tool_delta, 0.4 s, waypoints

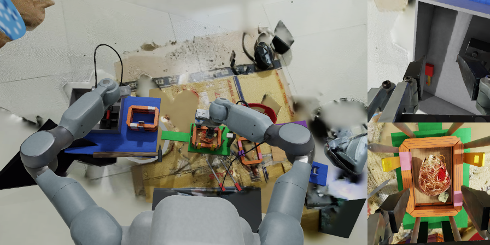R 138 1367 426, -9 100 1, 11 0 99, 64. L -343 1274 572, -21 91 34, 15 38 -91, 38. Camera 1518, 1 95 33, 100 -1 0

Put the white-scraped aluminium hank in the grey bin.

R500500500500500500499 L622538443458519527501
